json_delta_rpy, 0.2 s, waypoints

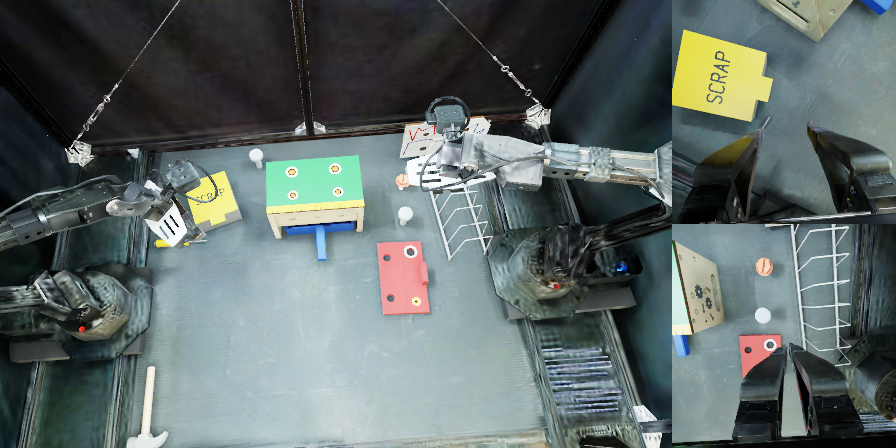R 135 -244 211, 31 -2 -95, -2 -100 1, 0. L 138 255 121, 17 -39 -90, -82 -56 9, 44. Camera -287 -20 983, 42 -2 -91, -9 -100 -2

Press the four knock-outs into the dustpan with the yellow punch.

{"right": {"rotation": {"roll": 0.1, "pitch": 0.0, "yaw": 0.0}}, "left": {"position": {"x": -0.2, "y": 20.6, "z": -8.9}, "rotation": {"roll": -3.5, "pitch": 0.0, "yaw": -7.7}, "grip": 0.77}}
